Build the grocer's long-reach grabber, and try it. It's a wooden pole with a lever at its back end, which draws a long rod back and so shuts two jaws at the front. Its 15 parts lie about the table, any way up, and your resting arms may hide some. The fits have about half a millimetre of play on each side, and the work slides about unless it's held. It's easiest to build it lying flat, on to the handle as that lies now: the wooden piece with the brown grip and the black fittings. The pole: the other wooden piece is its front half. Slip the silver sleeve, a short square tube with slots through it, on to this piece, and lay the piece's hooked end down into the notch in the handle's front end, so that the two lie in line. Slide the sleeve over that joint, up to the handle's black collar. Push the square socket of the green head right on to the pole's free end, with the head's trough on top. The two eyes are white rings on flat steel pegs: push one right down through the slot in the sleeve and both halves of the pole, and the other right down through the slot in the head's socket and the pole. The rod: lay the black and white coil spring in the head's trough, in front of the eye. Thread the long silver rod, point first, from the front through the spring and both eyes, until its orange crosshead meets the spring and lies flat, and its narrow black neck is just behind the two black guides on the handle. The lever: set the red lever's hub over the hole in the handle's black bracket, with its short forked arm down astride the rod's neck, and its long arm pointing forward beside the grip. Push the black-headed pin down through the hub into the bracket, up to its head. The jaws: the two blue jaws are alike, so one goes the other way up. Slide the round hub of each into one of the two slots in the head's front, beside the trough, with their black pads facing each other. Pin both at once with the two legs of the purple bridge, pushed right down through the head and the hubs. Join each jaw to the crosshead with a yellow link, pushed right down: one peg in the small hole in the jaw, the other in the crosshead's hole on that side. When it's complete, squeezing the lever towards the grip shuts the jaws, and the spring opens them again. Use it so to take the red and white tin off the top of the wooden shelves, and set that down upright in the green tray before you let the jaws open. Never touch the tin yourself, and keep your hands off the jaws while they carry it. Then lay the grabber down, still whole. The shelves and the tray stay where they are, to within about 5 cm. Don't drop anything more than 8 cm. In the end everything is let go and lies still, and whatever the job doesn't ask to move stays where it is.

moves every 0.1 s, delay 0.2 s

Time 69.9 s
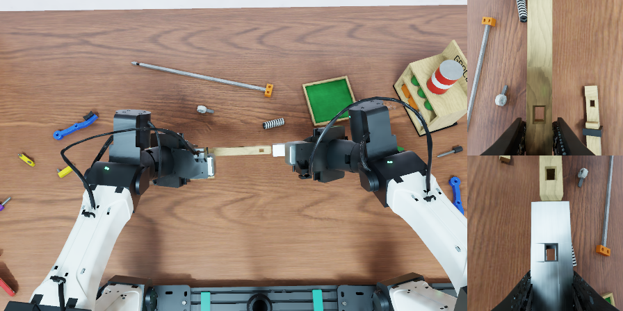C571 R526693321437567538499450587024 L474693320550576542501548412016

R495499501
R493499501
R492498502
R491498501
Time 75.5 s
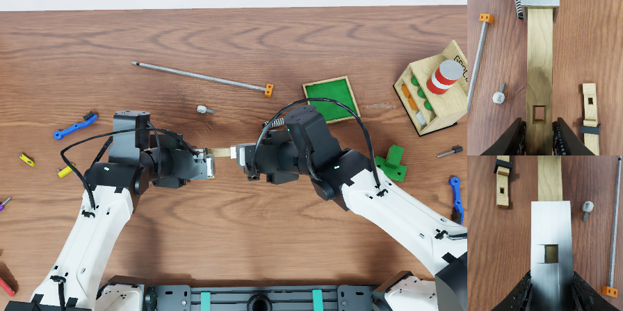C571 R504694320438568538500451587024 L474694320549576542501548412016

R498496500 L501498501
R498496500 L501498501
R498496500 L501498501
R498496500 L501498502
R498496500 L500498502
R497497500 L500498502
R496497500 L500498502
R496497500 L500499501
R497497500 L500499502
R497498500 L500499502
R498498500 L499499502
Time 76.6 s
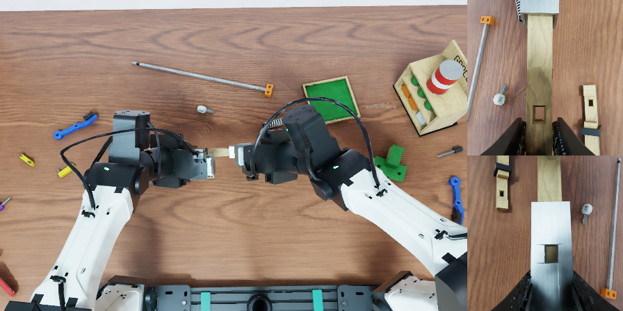C571 R503694320437568538499450587024 L474693320550576542501548412016

R499498500 L499499502
L498499502
L498499502
L499499502
L499499502
L498499502
L498499502
L499499502
L499499502
L499499502
L498499502
L498499502
L498499502
L499499502
L499499502
L499499502
L498499502
L498499502
L499499502
L499499502
L498499502
L498499502
R500500500500500501490 L499499502501499501516
L499499502501499501516
L498500502500499501513
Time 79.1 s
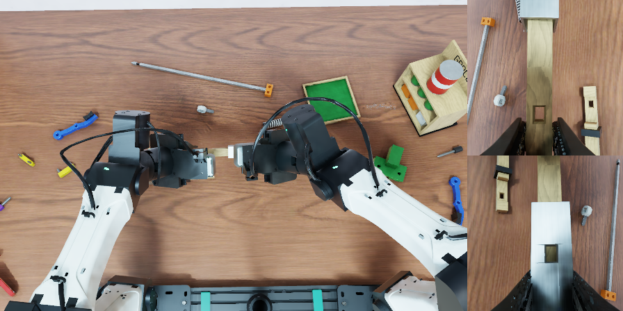C571 R502693320437567538500450587024 L474693320551575542501548412018

R504504499 L498500501
R504504500500502498490 L498500502
R504504500500502498490 L499500502
R505504500500502497490 L498493502502500501500
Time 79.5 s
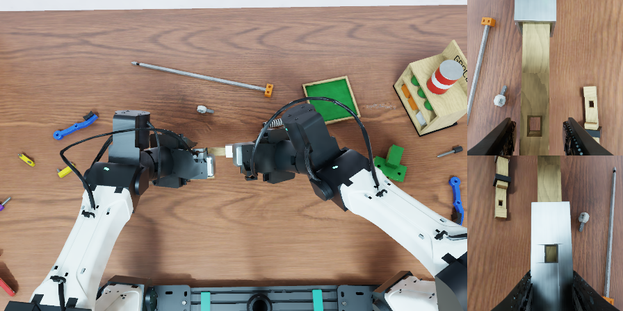C571 R501692320435566538500450586024 L474693320551575542501548412030

R506505501500502497490 L497487503503499501500
R505505501500502497490 L493478499504500501500
R506505501500502497490 L490472496504500501500
R508512501494501497490 L486471494501496500537
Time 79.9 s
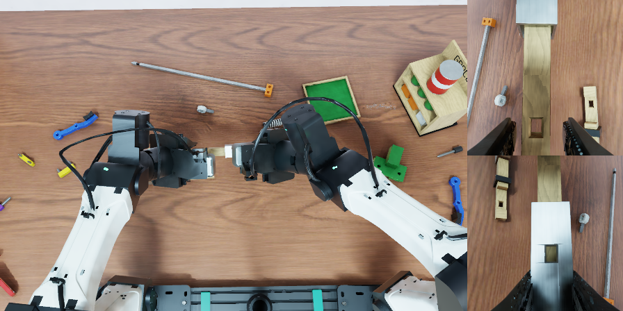C571 R501692320434565538499450586024 L474691319551575542501548412030

R511518502489501497490 L483473494498492498537
R517539502474499497490 L484482497488480494517
R524559505461497496490 L485489500479468489500
R522566502461497496490 L486496503472457486500
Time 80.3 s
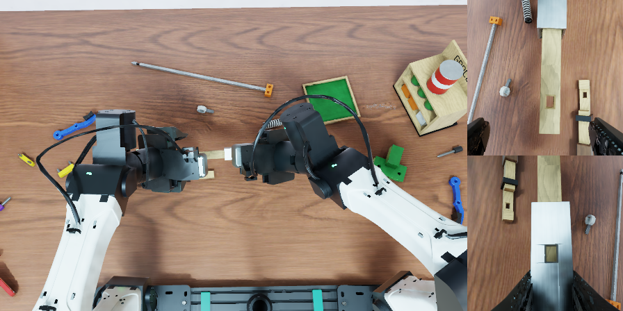C571 R501695319434569529498459591024 L470684316550576542509544410067

R513559497469496499490 L483501505468449486500
R501542492482496501490 L481504505467445487500
R496534492490497500490 L480503504467443488500
R497525494495498499490 L481503504468441489500
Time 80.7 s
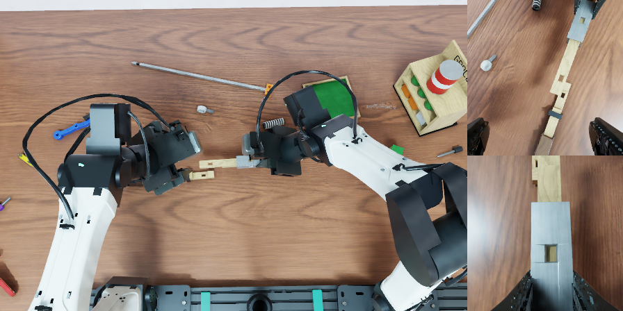C571 R506715319437578500495496600024 L467683315544582537551511415067

R500522494496500498490 L481503505470440490500
R502518493496500498490 L481504505472439492500
R504517491495500497490 L480504504473438493500
R507517490494500496490 L480503503474438495500
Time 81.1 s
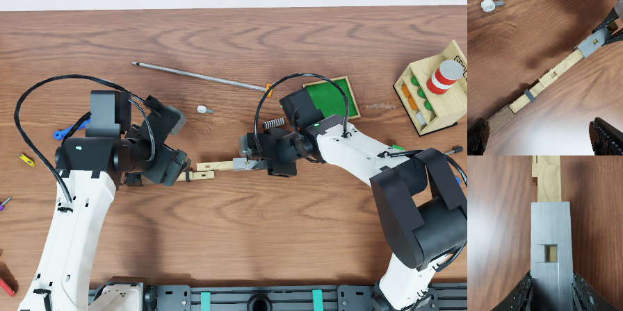C571 R503717320435576501495495600024 L463683314535588531588480457067

R507517490494500496490 L481503503475438496500
R507517490494500496490 L481506504478437498500
R507517490494500496490 L482509503479437500500
R507517490494500496490 L481522502479436502500
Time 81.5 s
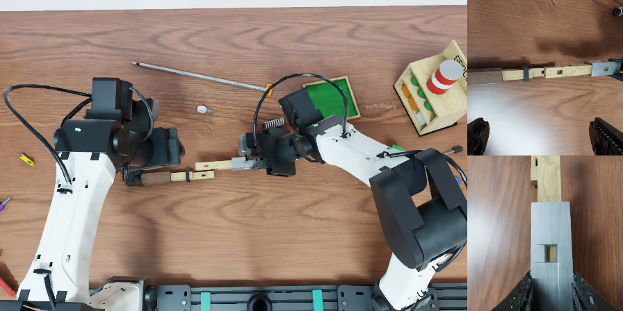C571 R503717320435576500495495600024 L460684314526594523593469521067

R506514492496500497490 L479534502480435503500
R505509494497500498490 L478545500481434504500
R504507495 L478554497481434505500
R504506495 L478560491480437506500
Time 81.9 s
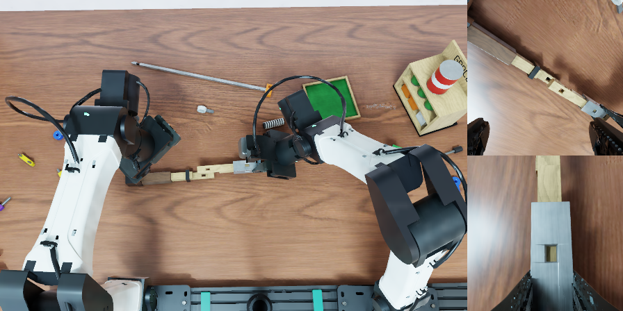C571 R504720319437577498495498600024 L457690315516597517561477576067

R504506495 L478560490482440508500
R504506496 L481554489486454509500
R504506496 L484548489489468508500
R504506496 L487536489491481507500
